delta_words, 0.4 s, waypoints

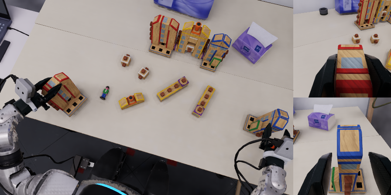R 410 704 107, 38 28 88, 92 1 -40, 49. L -290 667 249, 61 28 74, 78 -1 -63, 31. Camera 857, 0 96 29, 100 0 0

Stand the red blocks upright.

R right 0 open 1 L left 38 up 1 away 76 tipaway 1 ccw 14 close 31
